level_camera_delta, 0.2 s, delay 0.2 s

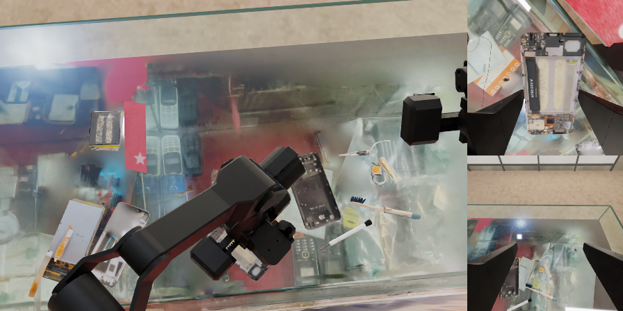R 305 621 381, -10 63 77, 99 1 12, 86. L 10 874 246, -3 100 -2, -67 -3 -74, 66. Camera 920, 0 91 42, 100 0 0

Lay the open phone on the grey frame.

R500500500 L459500514500463500494
